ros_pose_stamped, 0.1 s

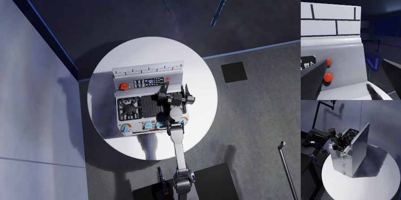R 644 -144 419, 92 -39 3, -39 -92 -1, 86. Camera 268 105 1545, 28 -8 -96, -27 -96 0
pose: {position: {x: 0.6439, y: -0.1436, z: 0.4193}, orientation: {x: 0.681, y: -0.141, z: 0.705, w: 0.140}}
gripper: {position: 0.0860}

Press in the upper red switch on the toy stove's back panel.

pose: {position: {x: 0.6034, y: -0.1331, z: 0.4410}, orientation: {x: 0.679, y: -0.142, z: 0.708, w: 0.136}}
gripper: {position: 0.0857}
